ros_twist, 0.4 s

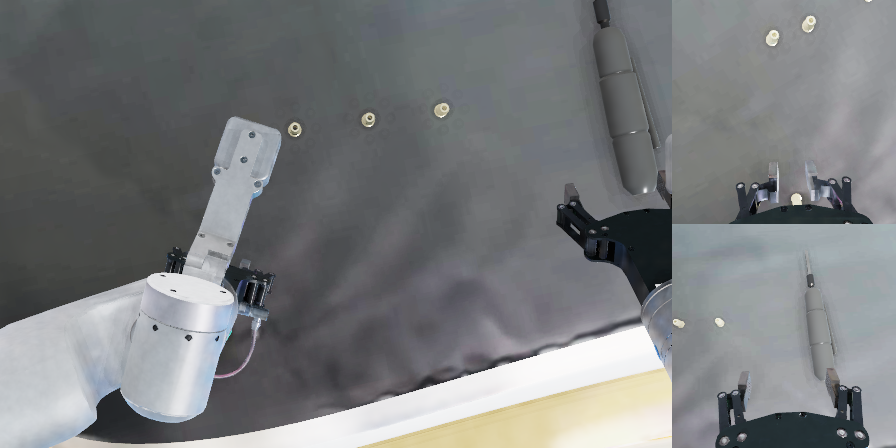R 466 -232 928, 82 10 -56, 14 -99 2, 71. L 432 102 837, 47 -2 -88, -25 -96 -11, 26. Camera 169 4 1776, 31 0 -95, -1 -100 0

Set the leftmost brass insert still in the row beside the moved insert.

right_twist: {linear: {x: 0.000, y: 0.000, z: 0.000}, angular: {x: 0.00, y: 0.00, z: 0.00}}
right_gripper: {position: 0.071}
left_twist: {linear: {x: 0.133, y: -0.022, z: 0.029}, angular: {x: 0.00, y: 0.00, z: 0.00}}
left_gripper: {position: 0.027}
